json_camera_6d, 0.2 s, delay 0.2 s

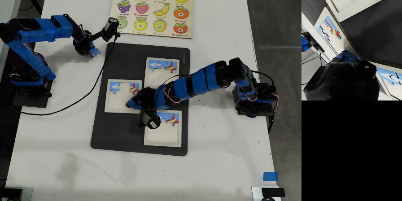R -54 20 706, -79 25 57, 54 72 43, 0. L -202 -166 765, 7 28 96, -3 96 -27, 30. Camera 681, 2 -33 -94
{"right": {"position": [-0.054, 0.020, 0.706], "rotation": [0.298, -0.647, 0.702, 0.542, 0.720, 0.434], "gripper": 0.000}, "left": {"position": [-0.202, -0.166, 0.765], "rotation": [0.997, 0.011, -0.078, -0.032, 0.961, -0.274], "gripper": 0.030}}

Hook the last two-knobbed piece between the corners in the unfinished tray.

{"right": {"position": [-0.047, 0.025, 0.715], "rotation": [0.298, -0.647, 0.702, 0.542, 0.720, 0.434], "gripper": 0.000}, "left": {"position": [-0.205, -0.162, 0.768], "rotation": [0.996, 0.004, -0.089, -0.027, 0.965, -0.262], "gripper": 0.020}}
